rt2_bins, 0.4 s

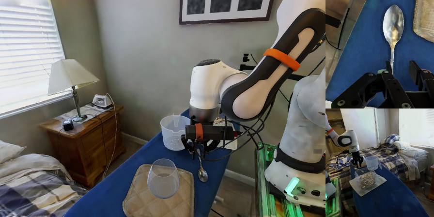R 309 118 29, 0 -5 -100, 92 38 -2, 33. Camera 212 596 438, 42 -81 -41, -89 -46 0

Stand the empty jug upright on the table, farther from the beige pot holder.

0 150 89 193 131 120 130 158
